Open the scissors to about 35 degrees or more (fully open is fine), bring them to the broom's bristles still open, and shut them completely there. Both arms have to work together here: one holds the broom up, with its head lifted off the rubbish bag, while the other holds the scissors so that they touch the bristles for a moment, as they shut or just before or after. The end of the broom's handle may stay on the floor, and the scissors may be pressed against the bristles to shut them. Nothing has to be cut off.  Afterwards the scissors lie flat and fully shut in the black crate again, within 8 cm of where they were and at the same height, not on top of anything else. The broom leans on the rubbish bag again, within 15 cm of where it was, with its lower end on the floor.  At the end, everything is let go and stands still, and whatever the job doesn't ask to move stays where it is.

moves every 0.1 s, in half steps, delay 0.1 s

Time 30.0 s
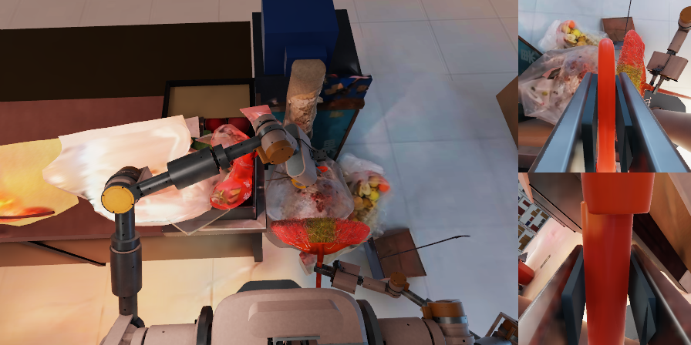C565 R558827294409525533541566563021e682767226 L543704344551586506510500401008e432649305

R512432417516504498490
R507440423514502498490
R504466457508500499490
R500492485
hold
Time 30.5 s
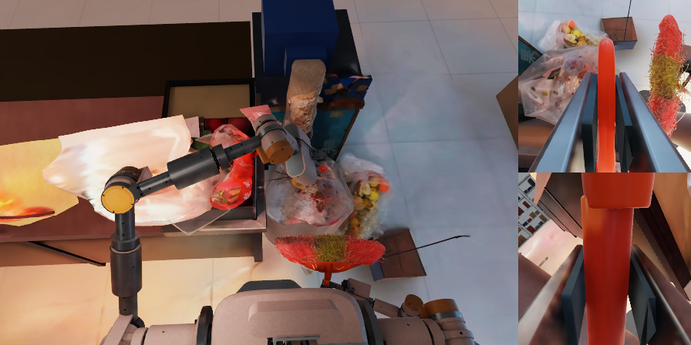C565 R560812278410522537543559569021e686756209 L543704344551586506510500401008e432649305

hold
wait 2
L503506497e498502501
L514524488502502495493e492506506
L528546473504506490493e484514513
L535560453505510487493e477520518
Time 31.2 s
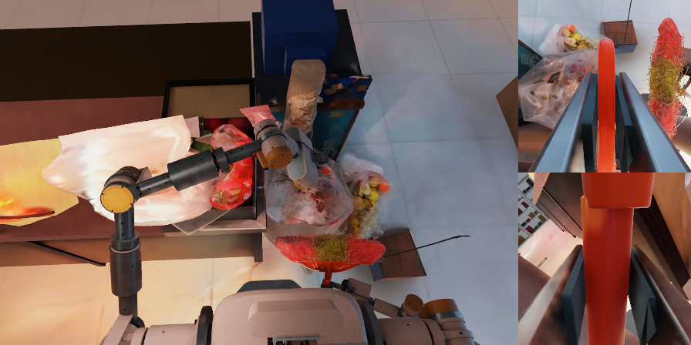C565 R560813279410522538543559569021e686756209 L546707343554584506509501400008e430650306

L539566432504514483493e474526521
L539564411500518478493e474528521
L532554398497518477493e473528520
L523542398496516480493e476524516
L516528411496516484493e481520512
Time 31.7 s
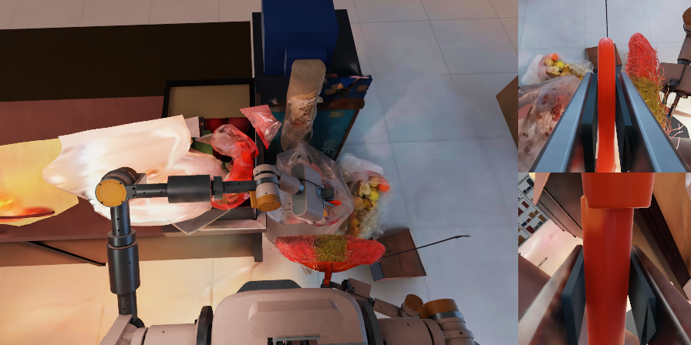C565 R560812279410522537543559569021e686756209 L555722322568573499497502400008e424656310

L507514443497510488493e489514509
L502504480498504494493e493506503
L498502496
hold
hold
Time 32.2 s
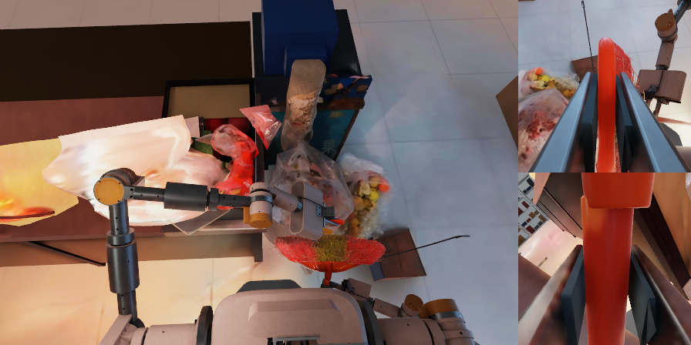C565 R560812279410522537543559569021e686756209 L557725312573568493491500400008e423658312

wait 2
L487552501502500516493e524494496
L456644503505500548493e566494492
L441658505505500554493e574496491
L467580503502500527493e539498495
L494516500
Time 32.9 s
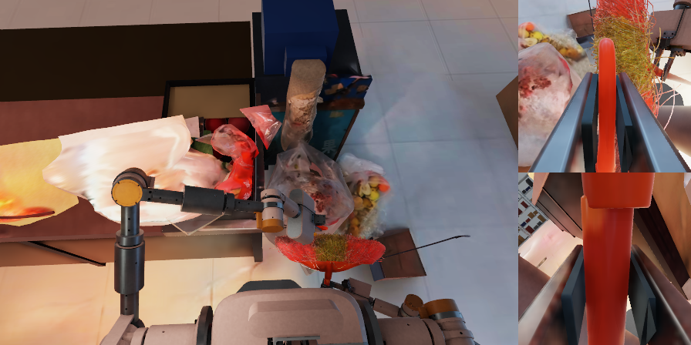C565 R560813279410522538543559568021e686756209 L547749314551586496491500400008e431657311

hold
hold
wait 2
L500504500e500500500
L498510501e500500500
L496512500e500502500
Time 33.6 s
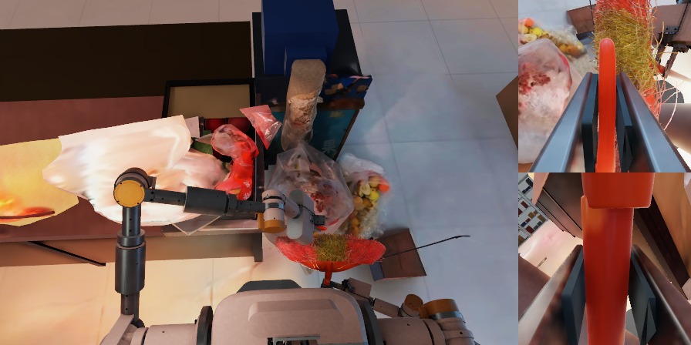C565 R560813279410522538543559569021e686756209 L549748314552585496491500400008e432657311

L496506502e500502500
hold
hold
hold
hold
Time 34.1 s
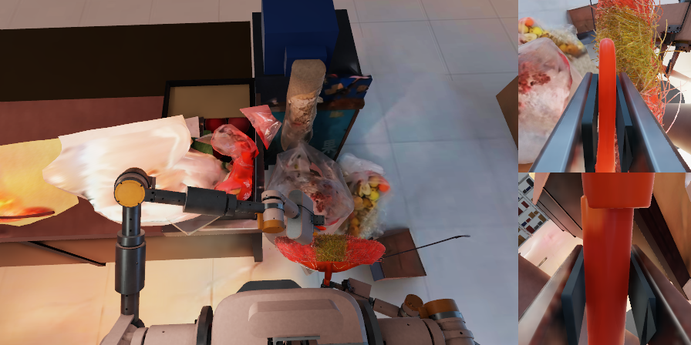C565 R560813279410522538543559569021e686756209 L548749314552586496491500400008e432657311

L500504500e502500499
L497510499e501502502
L497510499e499504503
L497506499e501502502
hold
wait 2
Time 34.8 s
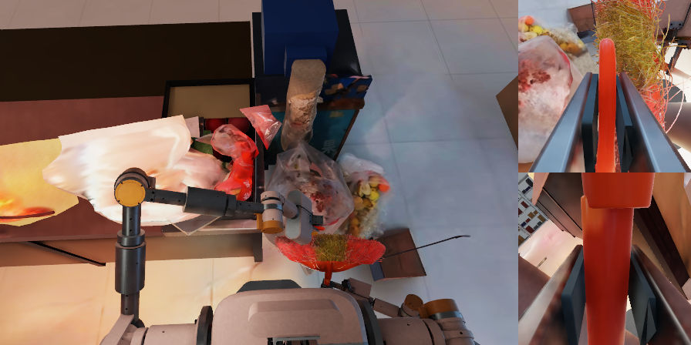C565 R560813279410522538543559568021e686756209 L547751314551586496491501400008e431656310

hold
L501472528507496495493e492482490
L499394598522486485493e466442464
L489292667538476471493e435400432
L472198691551472462493e415380399
L476302609533482476493e447428433
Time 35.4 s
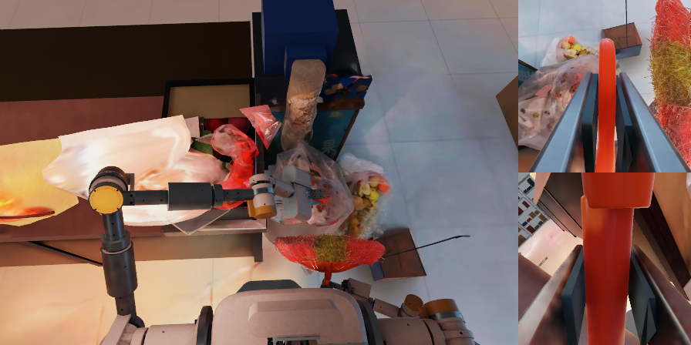C565 R560812278410522537543558569021e686756209 L546723336562576517504519402008e424645302

L466290581532484474493e448438426
L449246577540484471493e439430408
L457276554534488473493e449448424
L478406515515496489493e479480465
L494484502
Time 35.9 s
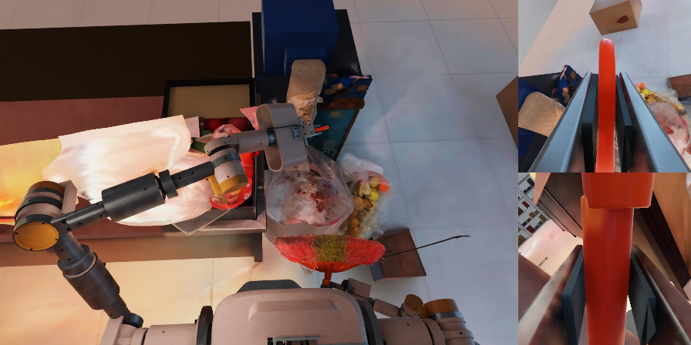C565 R560812278410522537543558569021e686756209 L538667355574550545523544413008e410628283

hold
hold
hold
hold
L511538491493502503493e506510515
L540630460474510506493e520536554
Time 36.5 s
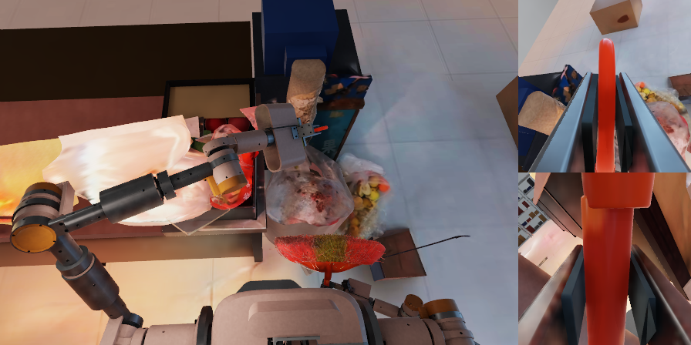C565 R560812278410522537543558569021e686756209 L538668355574550545523543413008e411630284

L568728407456520509493e537572595
L577778345443526513493e549604618
L544668391464518508493e531568571
L537642375466520506493e530572563
L540646339458520502493e535592570
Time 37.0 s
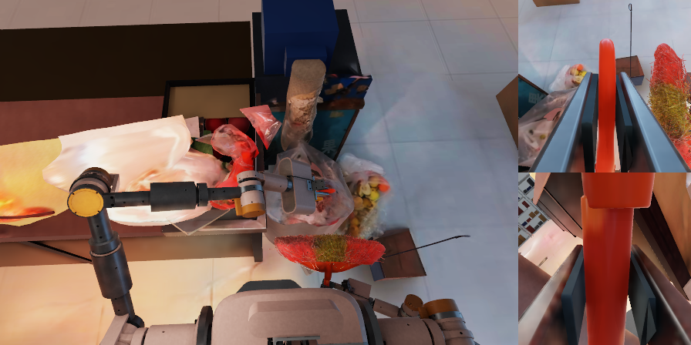C565 R560812278410522537543558569021e686756209 L551716330574566512506511401008e419645303

L523618356466518506493e530576552
L509544438487510501493e513532521
L504506490
hold
hold
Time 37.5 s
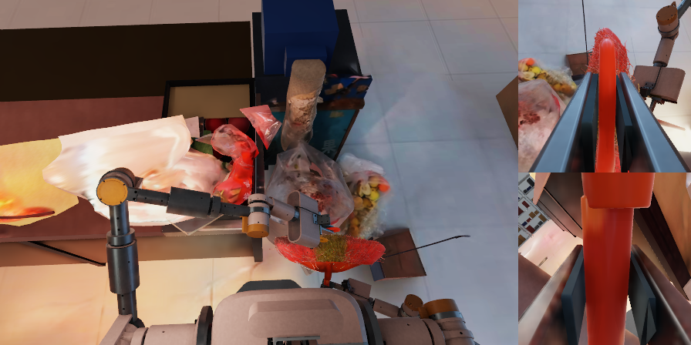C565 R560812278410522537543558569021e686756209 L555735309573568493497493400008e424657311

hold
hold
L485552495501502517493e524502501
L452644489500504548493e568508498
L442658489502504553493e579510498
L469580493501500528493e542508498
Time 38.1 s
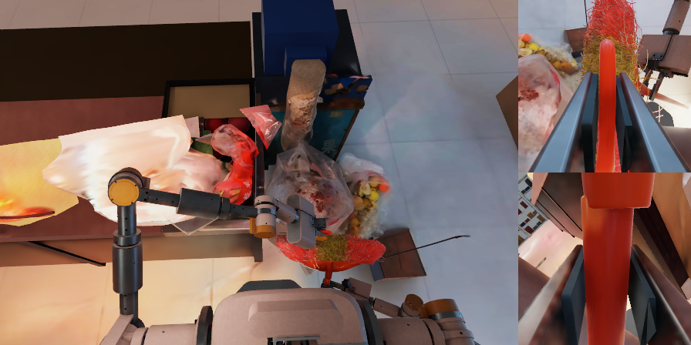C565 R560813279410523538543559568021e686756209 L550751309558581493496494400008e429658311

L493516499500500506493
L496506495
L496506495
L497506497
L495506498
L495504498
L496506495
L496506495
L495506498
L495506498
L496506495
L496506495
L495504498
L494508496e501502502
L493516494e501504502
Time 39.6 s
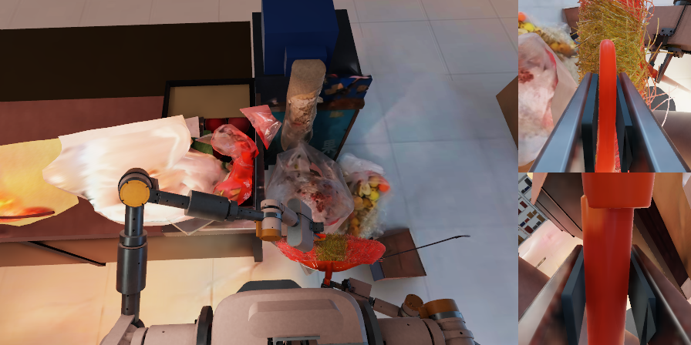C565 R560813279410523538544559568021e686756209 L549756309553584494496495400008e434658311

L492518497e503504501
L492514497e503502501
L493510494
R498498496 L493510492
R498498496 L491510493
R497496497 L491510495
R497496499 L491510495
L493510492
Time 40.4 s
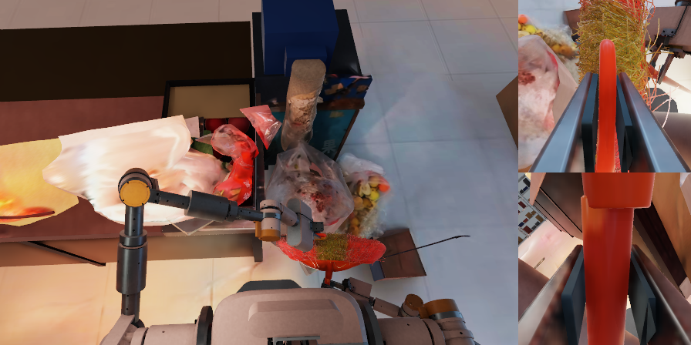C565 R561814280411523538544559568021e686756209 L549757310554584494496496400008e433657311

R498498496 L493510492
R498498496 L491510495
R497496497 L491510495
R497498499 L491510495
L491510495
R497496497 L491510495
R498496496 L493510492
L493510492
L491510495
R497498497 L494480526504496498493e489486494
R497498499 L495396608521488489493e461442468
L492280687543480474493e431398433
L496328633532484478493e447426450
L479282623538484476493e441422431
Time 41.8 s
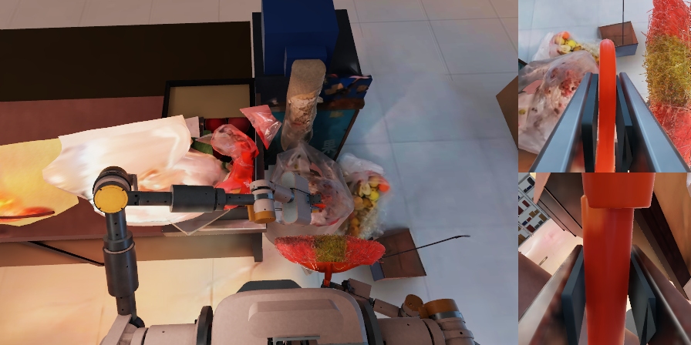C565 R560813278410522537543558569021e687755209 L547732332562578513505513401008e426646303

L455180637554482467493e420400394
L471264592537486474493e444434426
L465306547528490480493e454456437
L463332530525494483493e460462441
L481394517516496487493e477480464
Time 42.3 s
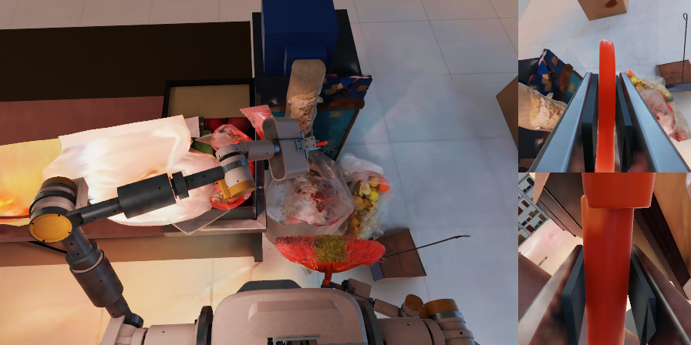C565 R560813278410522537543558569021e687755209 L539675354572554542521541411008e413630286

L494476502
hold
hold
hold
hold
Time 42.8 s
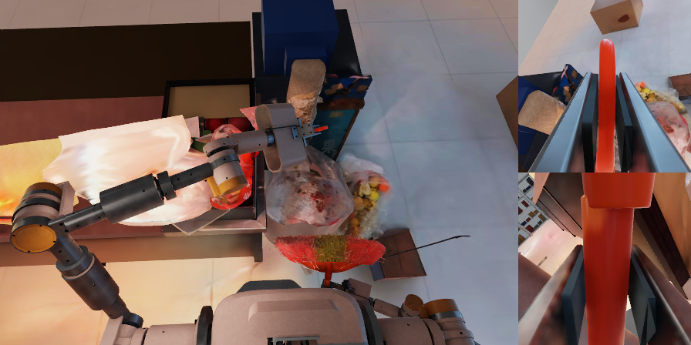C565 R560813278410522537543558569021e686756210 L537667355574550545524544413008e410628282

R498514527497502499490
R498528553494502500490
R499522544494502500490
R497522545494502500490
R492530555492502501490
R494532559492502501490
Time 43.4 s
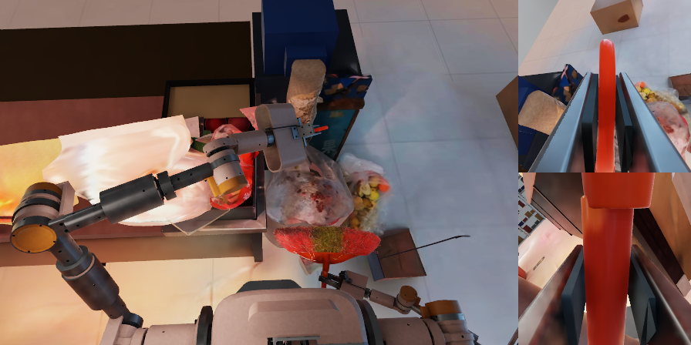C565 R560820288411526537545561565021e686761218 L537667355574550545524544413008e410628282

R489532558492500501490
R488534561492500501490
R489532558492502501490
R488534555492502501490
R484538556492500501490
